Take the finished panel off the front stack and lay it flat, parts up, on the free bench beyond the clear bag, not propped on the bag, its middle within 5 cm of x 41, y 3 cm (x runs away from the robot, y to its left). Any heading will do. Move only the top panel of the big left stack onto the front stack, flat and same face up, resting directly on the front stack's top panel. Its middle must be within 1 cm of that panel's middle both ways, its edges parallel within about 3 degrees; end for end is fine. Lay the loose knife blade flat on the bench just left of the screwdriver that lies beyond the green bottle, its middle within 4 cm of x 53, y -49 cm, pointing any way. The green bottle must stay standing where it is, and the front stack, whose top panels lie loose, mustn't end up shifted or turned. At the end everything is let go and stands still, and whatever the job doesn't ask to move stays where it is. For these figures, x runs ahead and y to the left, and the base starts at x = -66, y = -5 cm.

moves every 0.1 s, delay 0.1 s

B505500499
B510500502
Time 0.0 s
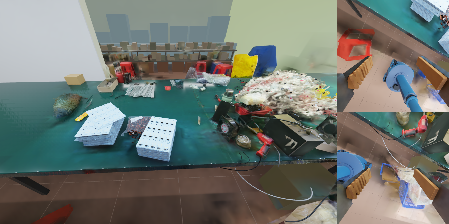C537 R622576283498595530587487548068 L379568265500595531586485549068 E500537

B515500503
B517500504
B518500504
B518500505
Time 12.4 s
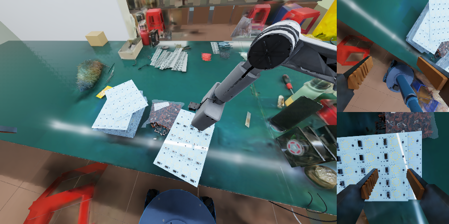C555 R519596306473596512553505585038 L379562280504595531591484538068 E508556

R533467489499513496500
R532466489499513496500
R532466489499513497500
R532467489499513497500
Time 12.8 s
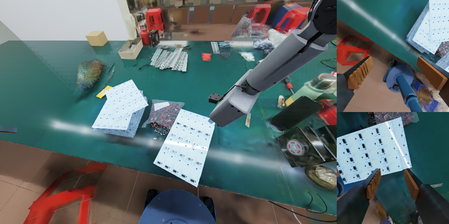C555 R533581300481597514569503572036 L379562280504595531591484538068 E508556

R532467489498513496500
R532466488498513496500
R532466488499513497500
R518481494500507499500
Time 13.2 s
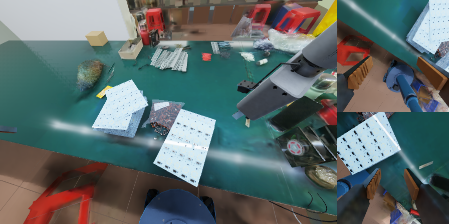C555 R547567295489598514582501557036 L379562280504595531591484538068 E508556

R504496499
hold
hold
hold
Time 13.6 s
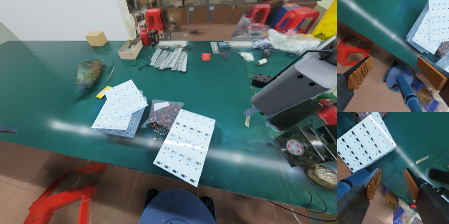C555 R548565295490598515583500556036 L379562280504595531591484538068 E508556

L501500502
L503501505501499499500
L506502510502497498500
L508503515503496497500
L511504520503495496500
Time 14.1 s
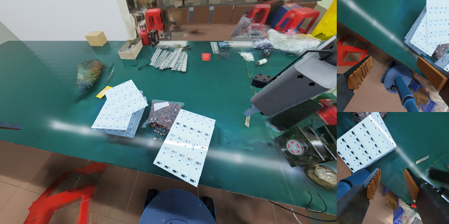C555 R548565295490598515583500556036 L381563284506594533589480540068 E508556

L514505524504494495500
L516506527505494494500
L518507530505493493500
L521508532505492493500
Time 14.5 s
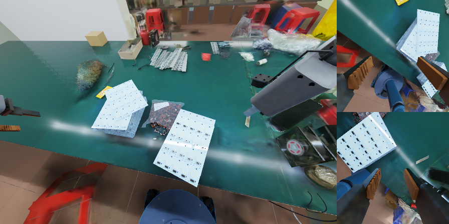C555 R548565295490598515583500556036 L388565296511591541582469548068 E508556

L523509534505493492500
L525510535506493490500
L528511535506492489500
L530512535506492488500
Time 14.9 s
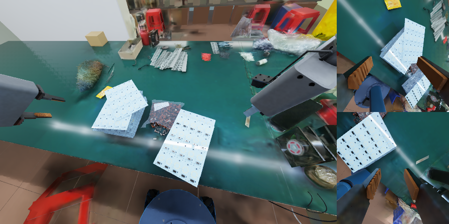C555 R548565295490598515583500556036 L399569312518584550570453554068 E508556

L532512534506493486500
L534513531505494485500
L536513528504494485500
L538512525504495484500
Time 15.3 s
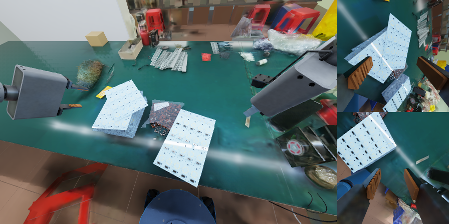C555 R548565295490598515583500556036 L414574326530574560551434556068 E508556

L539512522504496482500
L540512517503496481500
L540511512501497480500
L540510508501498479500
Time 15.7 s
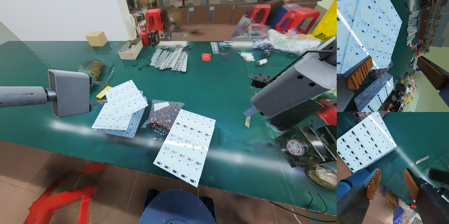C555 R548565295490598515583500556036 L432578334547560565526421555068 E508556

L540507505500498479500
L539506499499499479500
L537504495498500479500
L534502492497501479500
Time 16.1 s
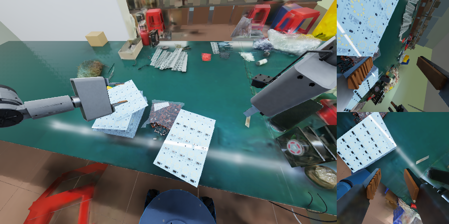C555 R548565295490598515583500556036 L449581334562543565497418557068 E508556

L532500490497501479500
L529499487496501479500
L526497485496502480500
L522496484495502481500
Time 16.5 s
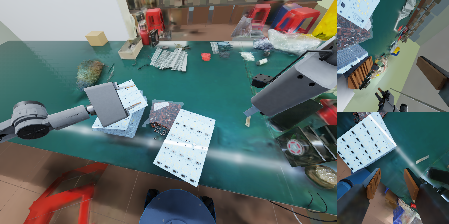C555 R548565295490598515583500556036 L461580329575524562473426561068 E508556

L519495484495502482500
L515494485495502483500
L512493485495502485500
L510493487497502488500
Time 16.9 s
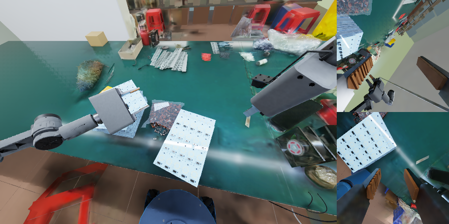C555 R548565295490598515583500556036 L468577322580508559457440568068 E508556

L508495489497502489500
L505496491497501491500
L503496494498501494500
L502498497499501497500
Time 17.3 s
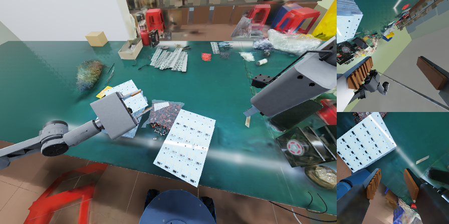C555 R548565295490598515583500556036 L471575318582499557451450571068 E508556

L501500498
hold
hold
hold
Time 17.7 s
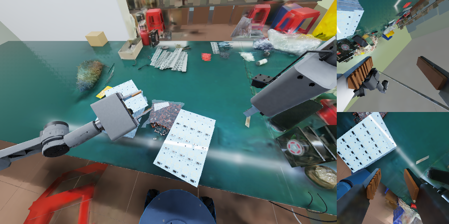C555 R548565295490598515583500556036 L471575318583499556451450571068 E508556

hold
L501501498498500498500
L503507493494500495500
L505514487489501491500
L507519480484502487500
L508522473480502483500
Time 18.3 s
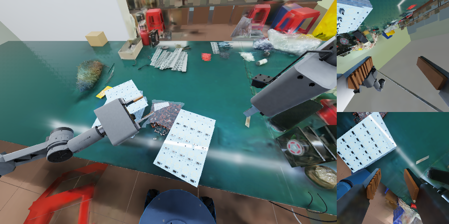C555 R548565295490598515583500556036 L473580313583497556446469578068 E508556

L507525468475502479500
L505524466472501477500
L502524463469500476500
L499522462467498474500
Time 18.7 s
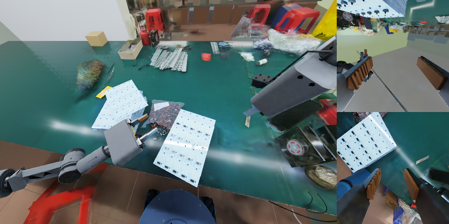C555 R548565295490598515583500556036 L475590298582492557446524581068 E508556

L495519464468496472500
L491519464467495472500
L487516467468494473500
L484514470470492474500
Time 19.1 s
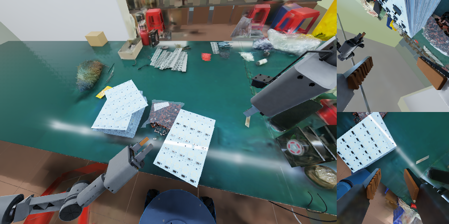C555 R548565295490598515583500556036 L471598283573489568464578551068 E508556

L483513472472491476500
L483511476475491479500
L483509479479491482500
L485508483483492486500
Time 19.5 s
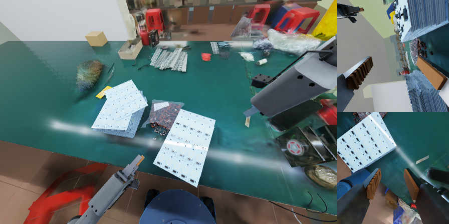C555 R548565295490598515583500556036 L463603272560495580490599513068 E508556

L489506488488494490500
L493503493493496494500
L498501498498498498500
hold
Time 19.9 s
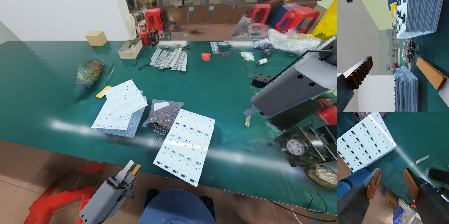C555 R548565295490598515583500556036 L460604269554499584500600501068 E508556

hold
hold
hold
L505501498500500500466
L511502496499500500466
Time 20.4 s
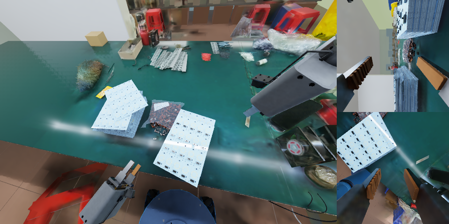C555 R548565295490598515583500556036 L461604269554499584500600501044 E508556

L513502496499500500490
L513502496
L513502496
L513502496
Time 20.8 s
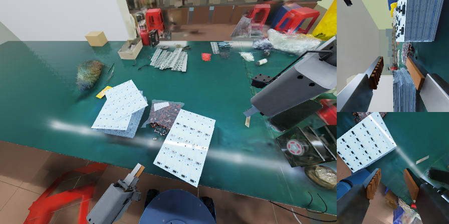C555 R548565295490598515583500556036 L467605267554500584500600500035 E508556

L512501496
L512502496
L512502496
L513502496
